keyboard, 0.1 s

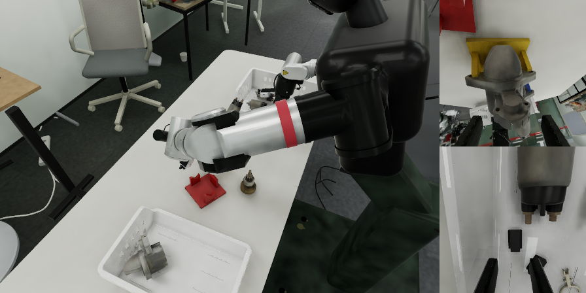R 285 862 1046, -8 100 2, 34 0 94, 35. L -52 764 729, 29 73 61, -77 -20 61, 66. Camera 913, 0 73 68, 100 0 0

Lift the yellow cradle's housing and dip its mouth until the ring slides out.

R> r1 L> r3 s2 i1 q1 j1
